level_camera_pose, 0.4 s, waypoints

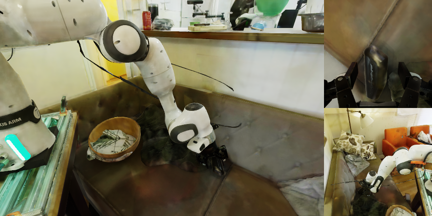R 241 621 536, 36 93 -5, -93 36 8, 68. Camera 687, -1 49 87, 100 3 0
R560655384536593495407536508068

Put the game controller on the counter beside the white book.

R565665385537593495408537512062
